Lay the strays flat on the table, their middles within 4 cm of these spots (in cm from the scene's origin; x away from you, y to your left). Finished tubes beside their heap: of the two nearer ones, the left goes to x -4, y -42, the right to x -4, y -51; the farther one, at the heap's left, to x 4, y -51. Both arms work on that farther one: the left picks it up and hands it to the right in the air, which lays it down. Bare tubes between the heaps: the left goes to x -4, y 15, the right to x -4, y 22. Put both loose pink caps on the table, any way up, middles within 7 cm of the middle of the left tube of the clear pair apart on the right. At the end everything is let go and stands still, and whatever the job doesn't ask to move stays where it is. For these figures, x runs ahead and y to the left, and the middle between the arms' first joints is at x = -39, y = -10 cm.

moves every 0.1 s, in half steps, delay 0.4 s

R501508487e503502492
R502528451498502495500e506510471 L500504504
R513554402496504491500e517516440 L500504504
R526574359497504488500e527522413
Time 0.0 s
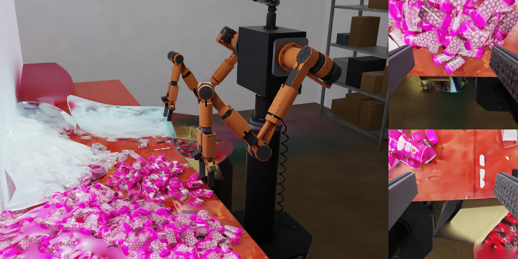C520 R461684777479598493470501595073e511664815 L509676580502600498467502595073e558649593

R544586326498500490500e535520394
R562588303501498493500e547516380
R576580294504496498500e551508376
R589566295502492505500e556498380
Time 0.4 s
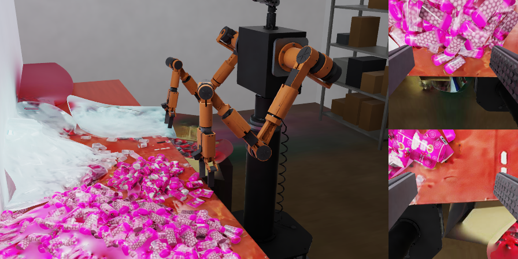C520 R464692763484598492473504596073e514666806 L509676580502600498467503594073e558649593

R591546309501492513500e558492390
R592530324501488517500e558486399
R576516358499488518500e547482419
R560502389497490517500e537484441
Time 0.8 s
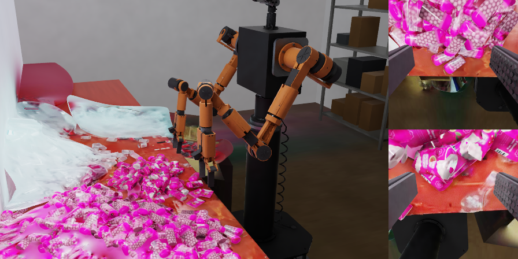C520 R479710721488599493473503596073e524669782 L509676580502600498467503594073e558649593

R534500439498494510500e520490467
R511500475e508496488
R497502497
R496502502
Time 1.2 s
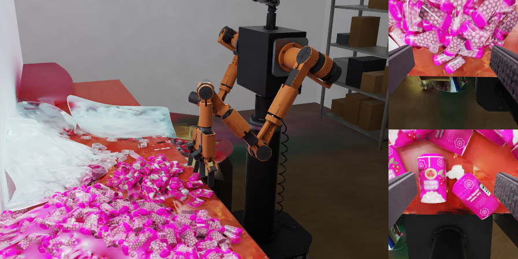C520 R497715686477597492466500594073e535666762 L509676580502600498467503594073e558649593

R496502502
R495502502
R496502502
hold
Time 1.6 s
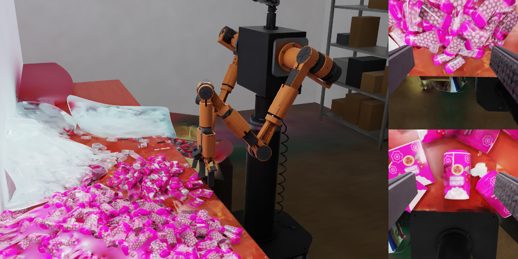C520 R500715681474596490464500593073e537665758 L509676580502600498467503594073e558649593

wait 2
R493510499500500500479
R488522499500502500479
R488526499500502500485
R488524499e474502512
R488524499e471500513
R485526500
R491516500
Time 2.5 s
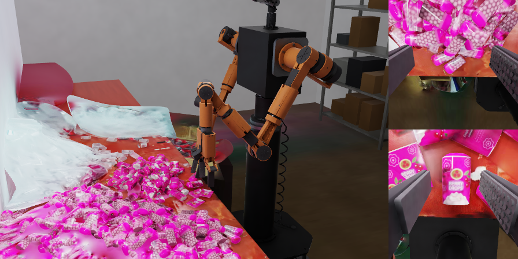C520 R499718681474596491464499593049e536665759 L509676580502600498467503594073e558649593

R495516498
R495522498
R493526499e478500510
R493526499e475500509
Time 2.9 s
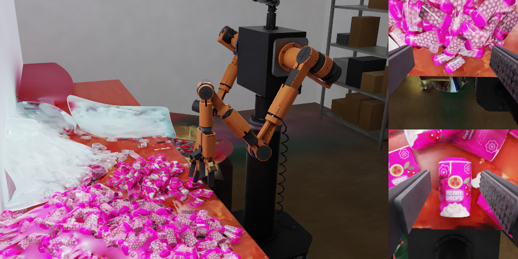C520 R496724681474596491465499594049e533665761 L509676580502600498467503594073e558649593

R491518500
R497512497
R499506498500502500479
R500502500500502500479
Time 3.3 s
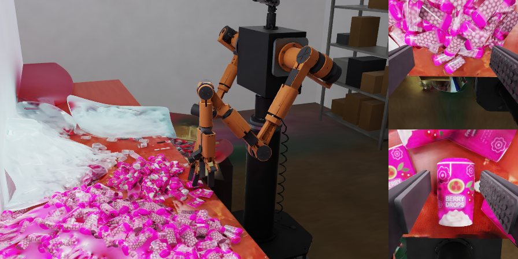C520 R494728680474596491465500594049e531665762 L509676580502600498467503594073e558649593

R500500500500500500486e491500504
R500500500500500500489e492500506
R500500500500500500489
R500500500500500500489
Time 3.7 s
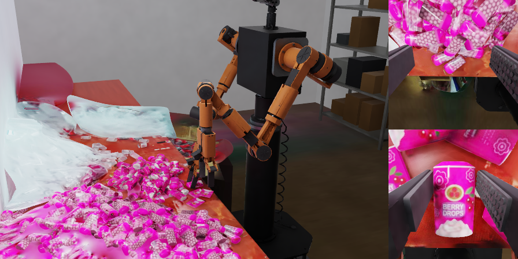C520 R494730680474596491465500594040e529665762 L509676580502600498467503594073e558649593

R508470503
R516438506
R508424518500514500490
R496416526498526501490
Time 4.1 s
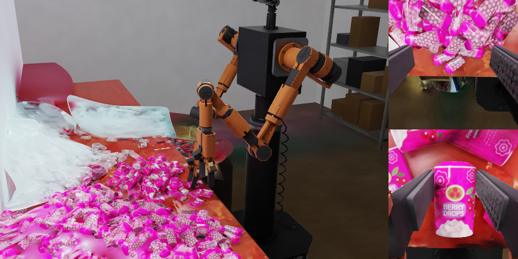C520 R494730679474596491465500594040e529665762 L509676580502600498467503594073e558649593

R488414536500530500490e473486488
R488420545500530500490e465486492
R483422554500528500490
R479424565500528500490
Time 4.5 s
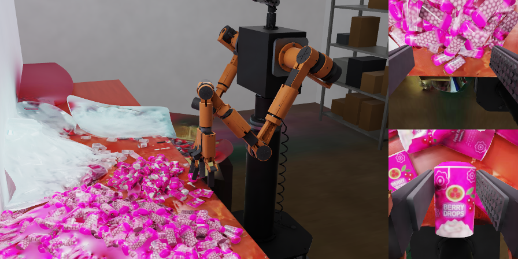C520 R495715684473596493475499597040e527664760 L509676580502600498467503594073e558649593

R487456539500518500490
R495490509
hold
hold
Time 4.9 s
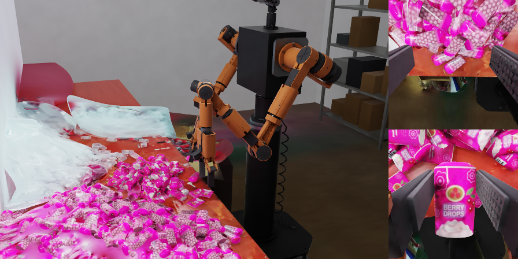C520 R493700693473596499494500600040e524662758 L509676580502600498467503594073e558649593

hold
R491512524499508498490e500510520
R464544586498532495490e500528568
R438578664499560492490e505546623
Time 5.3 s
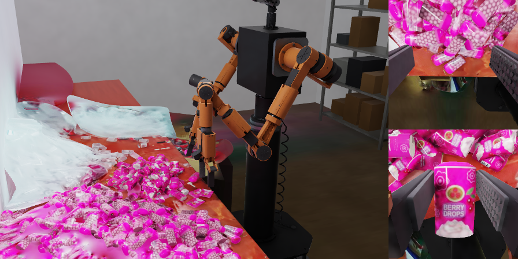C520 R491696696472596500500500600040e522662762 L509676580502600498467503594073e558649593

R427592726500574496490e514548663
R434580752504576500490e524538674
R451556731507564506490e526520653
R471528654507540506490e519508601
R489508562503514503490e507500539
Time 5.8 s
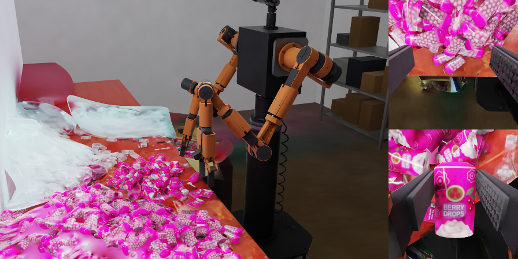C520 R482707720477597506531501595040e523667775 L509676580502600498467503594073e558649593

R499502512
hold
hold
hold
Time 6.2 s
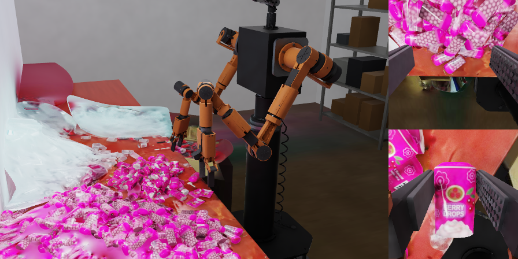C520 R473717760479596519565499576040e527672802 L509676580502600498467503594073e558649593

R498510501
R495522504
R495528504
R495528504499500498490
R497518503
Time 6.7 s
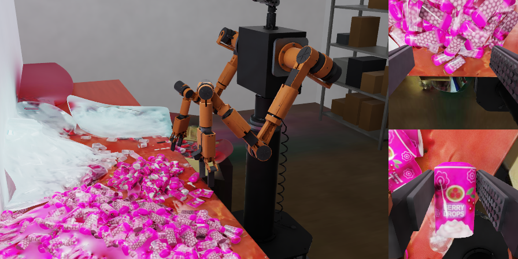C520 R473718759479596518564500576040e527672803 L509676580502600498467503594073e558649593

R497518503
R495524504
R494526505
R494526505
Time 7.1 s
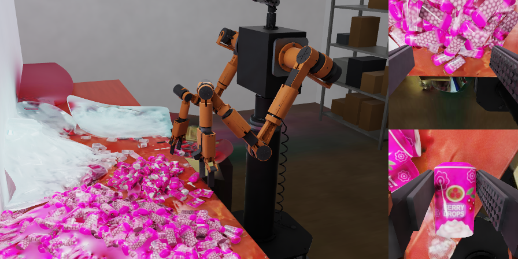C520 R472723760480596518565499576040e529672805 L509676580502600498467503594073e558649593

R497520503
R499514503
R499506503500500500514
R500502500500500500514
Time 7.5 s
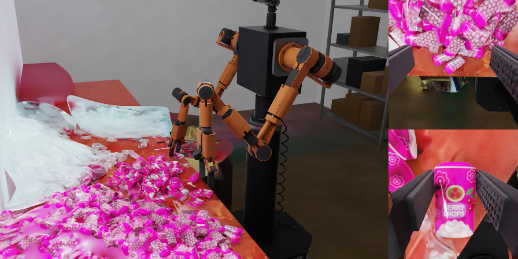C520 R471728761479596518565500576040e530672806 L509676580502600498467503594073e558649593

R500500500500500500512
hold
hold
hold
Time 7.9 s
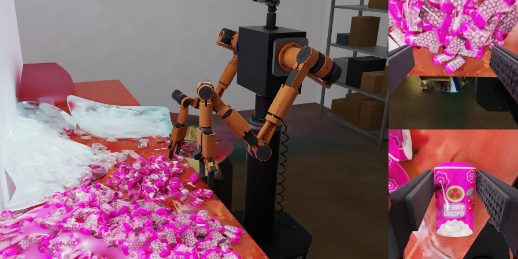C520 R470730761479596518565500576050e531672806 L509676580502600498467503594073e558649593

hold
R506468495
R512438488
R516424486501484497521
R519414483501468497521
R509450491500480500514
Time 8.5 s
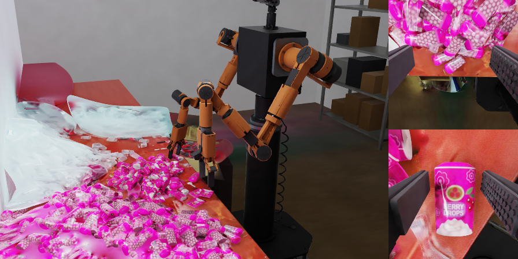C520 R472728762480596519565499576052e529672806 L509676580502600498467503594073e558649593

R502488499
hold
hold
hold
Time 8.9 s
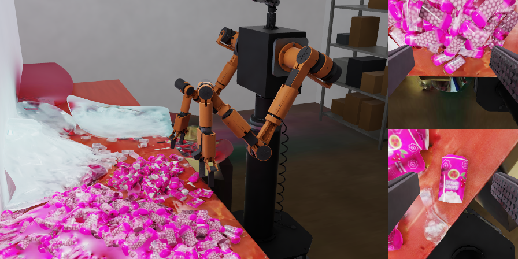C520 R474712758478596515553499585072e525671804 L509676580502600498467503594073e558649593

R500502496499498498500e498500496
R504504480501488497500e496500491
R506506460500472496500e491498484
R510508440499460494500e489498481
R515508427499450492500e486496474
R520508414499442492500e484496470
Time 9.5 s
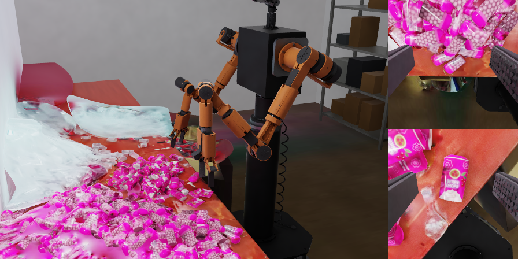C520 R475713757479597515550498587072e524671803 L509676580502600498467503594073e558649593

R526510407499436492500e482494466
R531510405499430492500e480494465
R536510405499430494500e480492465
R540508405500428496500e480490461
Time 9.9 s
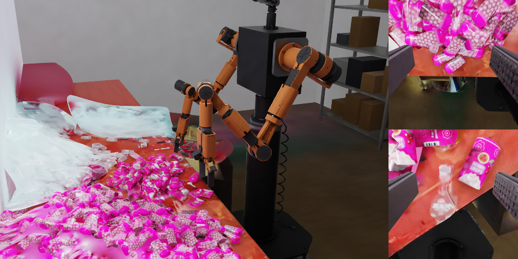C520 R478715742480598507515496599072e521670799 L509676580502600498467503594073e558649593

R545506410498428496500e481490463
R543506417498432496500e482490464
R541506426498436496500e482488466
R541504435499442498500e483490468
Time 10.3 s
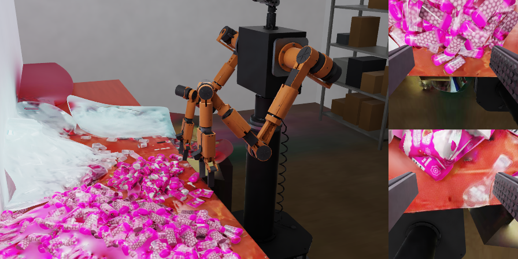C520 R484717724484599498467497594072e518669792 L509676580502600498467503594073e558649593

R535504447499452498500e486490474
R528504459499462498500e488492479
R520502471500472500500e493494485
R514500483500482500500e496496491
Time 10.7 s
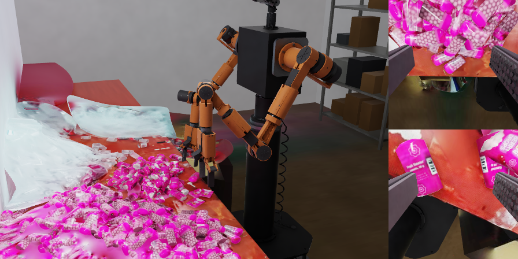C520 R494719708490599490425499566072e514667785 L509676580502600498467503594073e558649593

R506500493500494500500e499498498
hold
hold
hold
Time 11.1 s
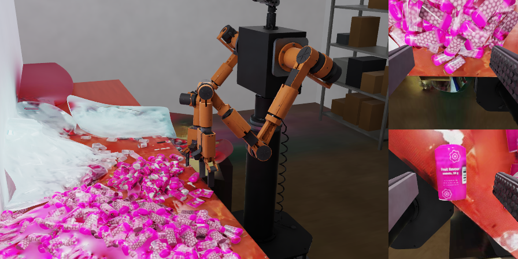C520 R499719700494599488410499543072e512665781 L509676580502600498467503594073e558649593

hold
R501512502498498501486
R501524502498498501486
R502528504500498500489
R500526500
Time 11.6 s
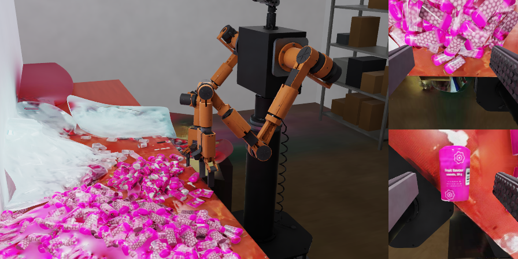C520 R500719700494599488410500543072e512665781 L509676580502600498467503594073e558649593

R499528498
R499528498
R499524498
R499520498
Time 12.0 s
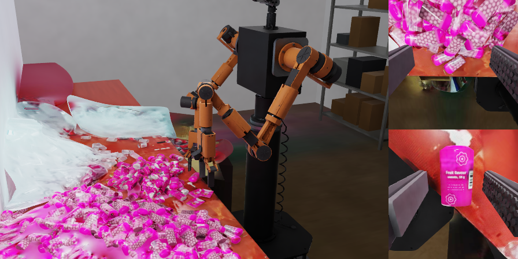C520 R500724699494599486409500542055e513666783 L509676580502600498467503594073e558649593

R499514498
R498506501500500500473
R498502501500500500473
R500502500500500500481
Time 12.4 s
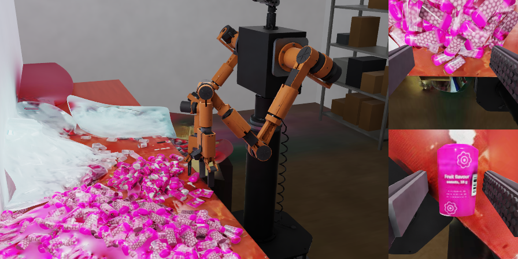C520 R500729699494599486409500542055e514667783 L509676580502600498467503594073e558649593

R500500500500500500489
R500500500500500500489
R500500500500500500489
R502468505
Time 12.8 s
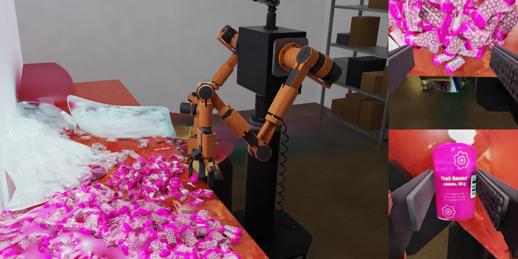C520 R499730698493599487409500542040e514667783 L509676580502600498467503594073e558649593

R506438508
R496422520500512500490
R485414531500524500490
R479418547500528500490
R474422558500528500490
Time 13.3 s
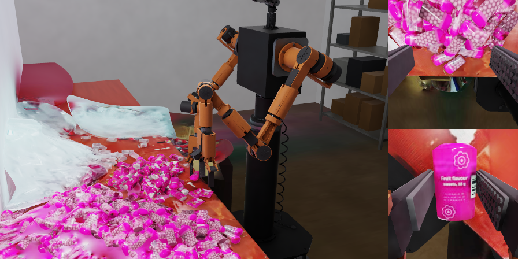C520 R500724700494599487409500542040e514666783 L509676580502600498467503594073e558649593

R483456536500514500490
R495490509
hold
hold
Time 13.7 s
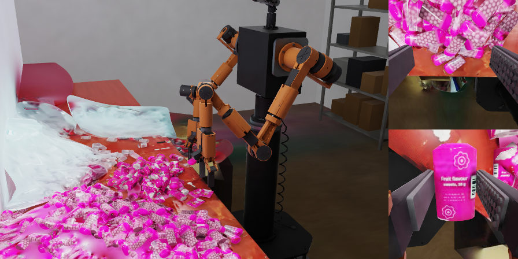C520 R497707709492599489419500559040e511665783 L509676580502600498467503594073e558649593

hold
R493506514499506498490e504504514
R472524554498518495490e511512554
R445544611498534490490e523518604
R425554664500546489490e537516644
R417552705500552496490e547504666
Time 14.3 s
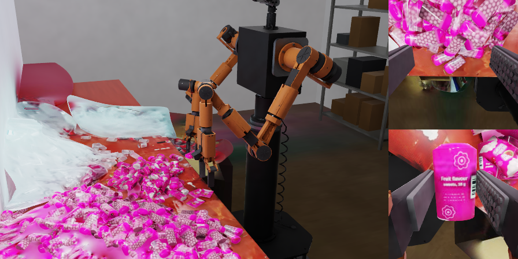C520 R495706711492599488421500561040e511665789 L509676580502600498467503594073e558649593

R416538727503552501490e552488674
R426520725507546506490e549474656
R446504687510534507490e540470622
R466496619507518506490e525476574
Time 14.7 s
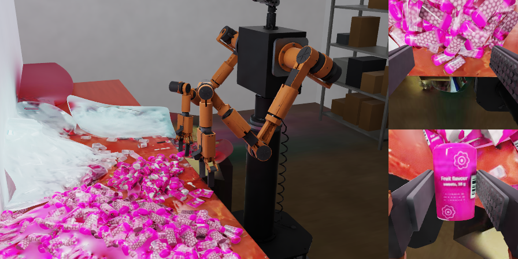C520 R481715742494599489443506582040e517667811 L509676580502600498467503594073e558649593

R486496546502506504490e511490530
R497498508
hold
hold
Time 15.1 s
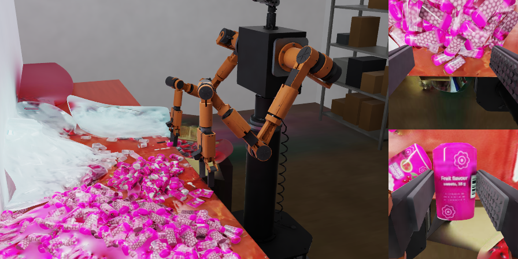C520 R468717780487599496466500594040e524663836 L509676580502600498467503594073e558649593

hold
R500512500
R497524499
R496528500
R497528499502502499490
R497520499
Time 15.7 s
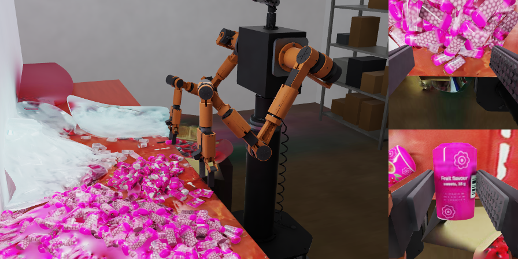C520 R468717781487599495466500594040e526662839 L509676580502600498467503594073e558649593

R499522498
R497526499
R497526499
R497526499
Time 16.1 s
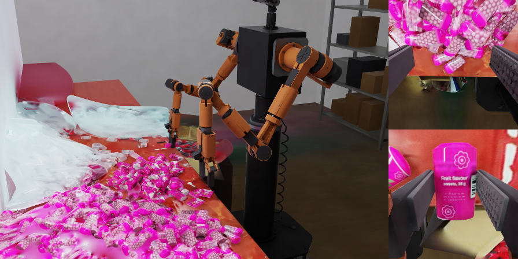C520 R467723780487599496466499594040e527663838 L509676580502600498467503594073e558649593

R497520499
R497512499
R499506498500500500514
R502502499500500500514
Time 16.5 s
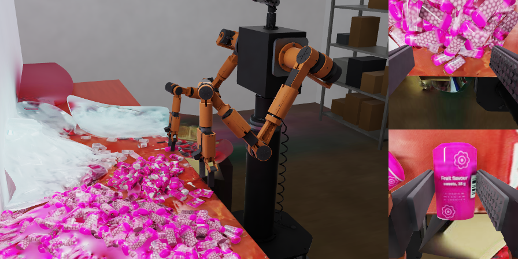C520 R466728780487599496467499594040e528664838 L509676580502600498467503594073e558649593

R500500500500500500512
hold
hold
hold
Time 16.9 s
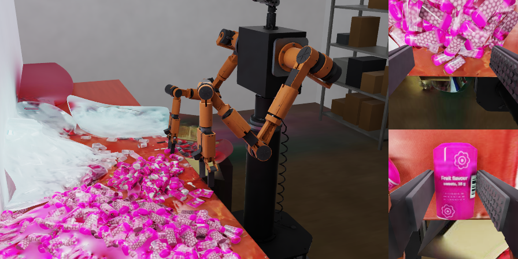C520 R466730780487599496467499594050e529664838 L509676580502600498467503594073e558649593

hold
R504468500
R508438503
R505424478498514495521
R499416454495528489521
R500452467496516491515
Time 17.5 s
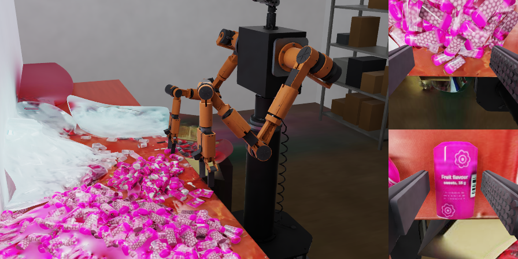C520 R467729780487599496466499594052e528664837 L509676580502600498467503594073e558649593

R494486487
hold
hold
hold
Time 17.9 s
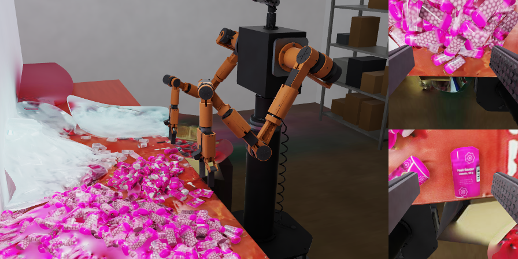C520 R467713774491599495478503598072e521664831 L509676580502600498467503594073e558649593

L494508505e500502504
L472530526496494502500e499510522
L446558555491488504500e501520546
L426578584488488508500e501528565
L412588606486490513500e503530580
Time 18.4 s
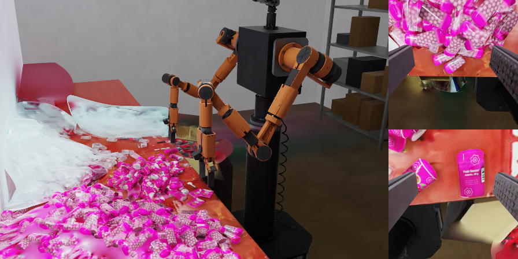C520 R467713774492600495478503598072e520664829 L509677580502600498467503594073e558650594

L405590633485492520500e507530593
L405580653487494525500e510526599
L406562666489498529500e510520599
L416542668493502532500e511514592
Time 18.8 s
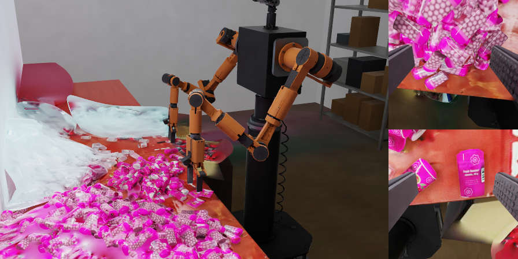C520 R467713774492600495478503598072e520664829 L493692596496599489458508591073e558655606

L430522657498506529500e511508578
L448506622500506524500e509504558
L469500578500504515500e508502536
L490500531501502506500e504502514
